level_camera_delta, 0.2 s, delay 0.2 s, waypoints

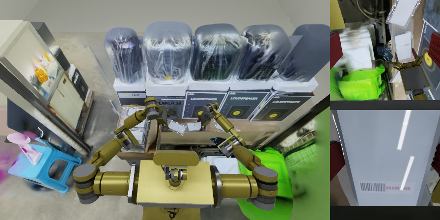R 281 1386 697, -18 98 3, 12 5 -99, 78. L 4 1074 569, 27 95 14, 6 -16 99, 81. Camera 1432, -2 85 53, 100 2 0

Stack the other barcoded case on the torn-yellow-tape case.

R469469503500500499486 L500500500500500500502
